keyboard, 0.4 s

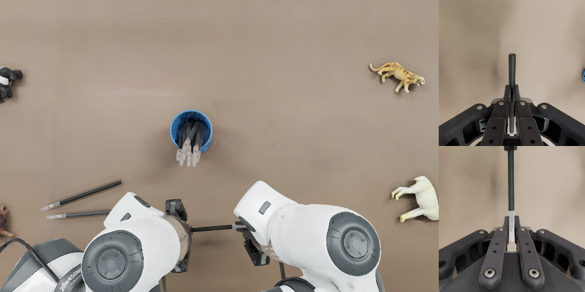R 53 775 -64, -31 95 -2, -7 0 100, 10. L -58 776 -74, 16 99 1, -9 1 100, 7. Camera 883, 1 99 12, 100 -1 0

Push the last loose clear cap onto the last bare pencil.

R> z30 L> a1 x7
